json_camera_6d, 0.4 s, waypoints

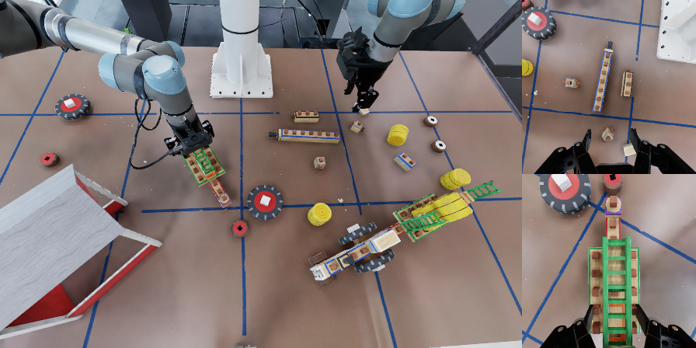R -216 -78 721, -4 44 90, -84 47 -27, 78. L 302 -241 725, -5 42 90, -17 -90 41, 75. Camera 700, 5 -42 -90
{"right": {"position": [-0.216, -0.078, 0.721], "rotation": [0.538, 0.767, -0.349, -0.842, 0.469, -0.266], "gripper": 0.078}, "left": {"position": [0.302, -0.241, 0.725], "rotation": [-0.985, 0.130, -0.115, -0.166, -0.896, 0.412], "gripper": 0.075}}

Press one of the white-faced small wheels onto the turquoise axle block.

{"right": {"position": [-0.216, -0.077, 0.721], "rotation": [0.538, 0.767, -0.349, -0.842, 0.469, -0.266], "gripper": 0.068}, "left": {"position": [0.464, -0.201, 0.748], "rotation": [-0.769, 0.561, -0.305, -0.637, -0.710, 0.300], "gripper": 0.076}}
